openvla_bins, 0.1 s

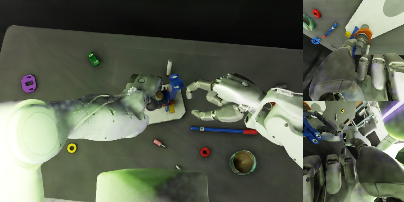R 103 8 778, -77 28 57, 24 96 -15, 29, tips -51 -71 199, -48 -108 198, -29 -73 101, -9 -77 96, 10 -85 87. L 23 -16 997, 24 26 94, -7 -96 28, 31, tips -46 76 196, -45 115 195, -23 80 98, -2 81 92, 15 86 84. Camera 1053, 0 -28 -96

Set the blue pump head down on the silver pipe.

128 128 128 128 128 128 85 128 128 128 128 128 128 128 128 128 128 128 128 128 128 128 128 128 128 128 128 128 94 128 128 128 128 128 128 128 128 128 128 128 128 128 128 128
